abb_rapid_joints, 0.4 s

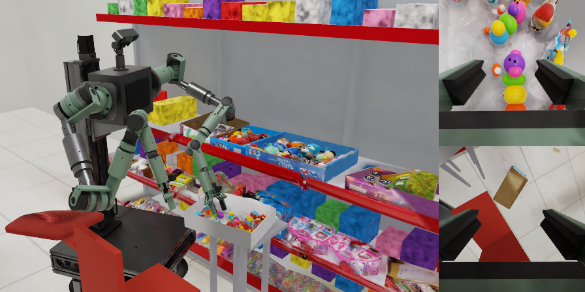R joints 126 -59 -71 -119 44 140 -15, 420 -460 40, 31 0 -95, 59 -78 20, 75. L joints 16 92 26 -86 -25 56 -125, 455 -47 -191, 50 -32 -81, -28 -94 20, 65. Camera 1025 -1614 738, -32 88 -34, 94 34 0
T_ROB_R: MoveAbsJ [126.4,-59.1,-70.9,-118.5,44.0,139.8,-15.2], vmax, fine, tool0;
T_ROB_R: g_MoveTo 75.4;
T_ROB_L: MoveAbsJ [15.8,91.8,26.1,-86.4,-25.5,56.1,-125.1], vmax, fine, tool0;
T_ROB_L: g_MoveTo 64.8;

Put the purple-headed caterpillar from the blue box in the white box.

T_ROB_R: MoveAbsJ [126.1,-58.9,-70.4,-118.7,44.3,139.8,-15.3], vmax, fine, tool0;
T_ROB_L: MoveAbsJ [11.3,89.0,23.1,-97.0,-28.3,62.9,-125.7], vmax, fine, tool0;
T_ROB_L: g_MoveTo 65.6;
